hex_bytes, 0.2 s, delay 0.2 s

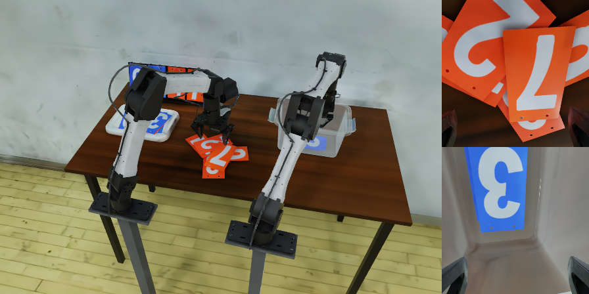R 368 806 1044, 8 99 15, 22 -16 96, 86. L -32 861 984, 2 100 -1, 91 -2 -42, 96. Camera 943, 0 68 74, 100 0 0

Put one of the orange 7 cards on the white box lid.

8048117DB7E37F87FE1F67ED84D8078087FB7F703C
